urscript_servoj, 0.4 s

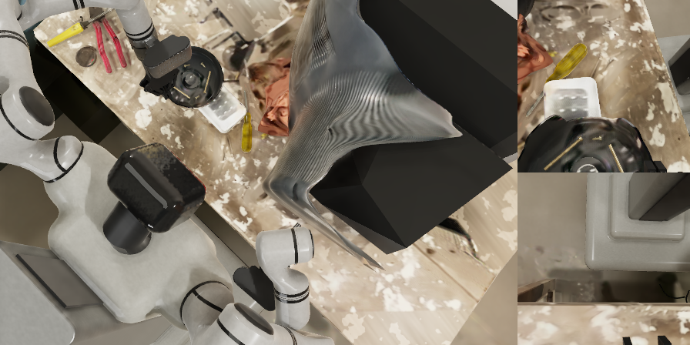R joints 10 115 -115 -131 -149 -122 47, 155 -166 97, 0 6 -100, -5 100 6, 31. L joints -25 -70 118 86 91 81 -102, 240 255 99, -16 -31 -94, -98 18 10, 3. Camera 75 -197 1345, 14 14 -98, 69 -72 0
servoj([0.1752, 2.0027, -2.0145, -2.2943, -2.5970, -2.1342, 0.8205]) # right
rq_move(127) # right
servoj([-0.4355, -1.2262, 2.0666, 1.5024, 1.5816, 1.4066, -1.7723]) # left
rq_move(244) # left

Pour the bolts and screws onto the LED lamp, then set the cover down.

rq_move(126) # right
servoj([-0.4849, -1.2050, 2.0935, 1.5180, 1.6202, 1.4424, -1.8460]) # left
rq_move(255) # left
